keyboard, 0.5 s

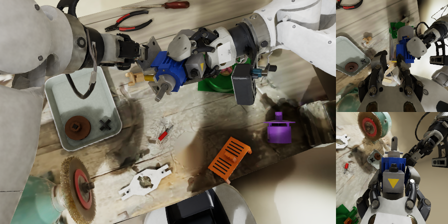R 35 431 183, -91 19 -37, -36 -81 46, 65. L -42 405 199, 51 80 33, 86 -48 -17, 25. Camera 703, 4 98 21, 100 -4 0

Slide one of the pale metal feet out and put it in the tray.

R> x41 L> d6 f10 w4 q1 l1 x1
